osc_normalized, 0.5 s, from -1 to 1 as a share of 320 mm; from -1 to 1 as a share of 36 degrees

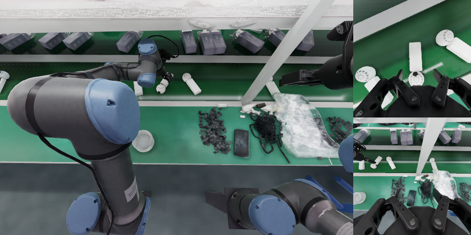R 374 -364 413, 49 0 -87, 1 -100 1, 88. L 690 98 70, 26 -12 -96, -41 -91 0, 87. Camera 79 -4 765, 44 2 -90, 1 -100 -1

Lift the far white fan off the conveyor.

[0.000, 0.000, 0.000, 0.000, 0.000, 0.000, -1.00, 0.023, -0.012, -0.070, -0.001, 0.004, 0.019, -0.73]
